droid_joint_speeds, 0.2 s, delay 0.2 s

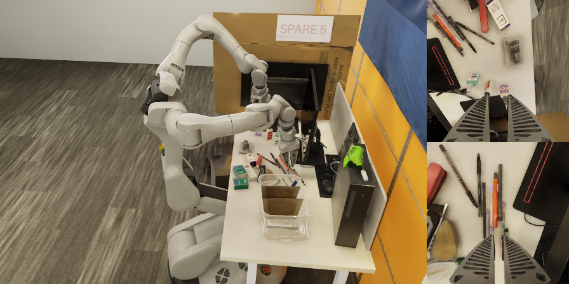R joints 8 2 -112 -62 42 -56 46, 335 48 50, 19 0 -98, 98 2 19, 17. L joints -60 37 156 -117 -23 22 -57, 252 319 195, 18 29 -94, -86 52 -1, 37. Base. Camera -363 -1379 1245, 17 81 -56, 98 -20 0

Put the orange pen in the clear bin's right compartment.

[-0.01, 0.01, 0.00, 0.01, 0.00, 0.00, -0.01, 0.86, 0.00, 0.00, 0.00, 0.00, 0.00, 0.00, 0.00, 0.68, 0.000, 0.000, 0.00]
